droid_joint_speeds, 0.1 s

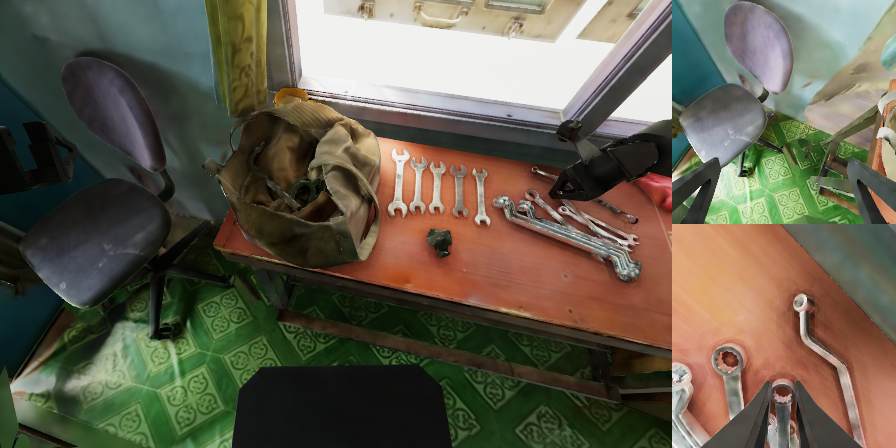R joints -53 61 77 -69 -71 19 50, 570 -435 18, 22 12 -97, 49 -87 0, 19. L joints 3 -30 20 124 28 11 -82, 491 412 210, 75 16 -65, 21 -98 0, 99. Torso joints 80. Base. Camera 219 25 501, 50 -2 -87, -2 -100 1

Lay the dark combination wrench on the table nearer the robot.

[0.01, 0.02, -0.03, -0.06, 0.01, 0.01, -0.15, 1.00, 0.00, 0.00, 0.00, 0.00, 0.00, 0.00, 0.00, 0.01, 0.000, 0.000, 0.000, 0.00]
